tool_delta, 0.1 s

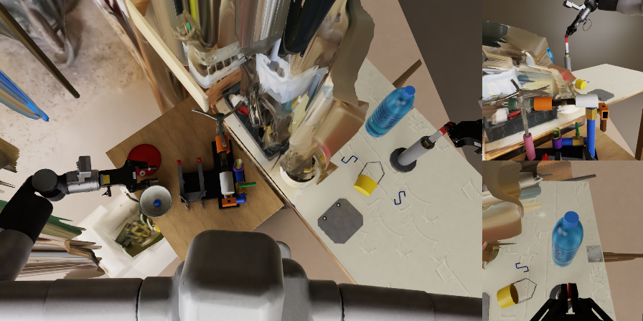R 548 910 376, -34 72 60, 84 -6 54, 4. L -231 1028 280, 96 21 17, 17 3 -98, 29. Camera 1223, 1 95 30, 100 -1 0

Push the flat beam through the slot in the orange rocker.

R530487477495499494496 L539513534489509503501
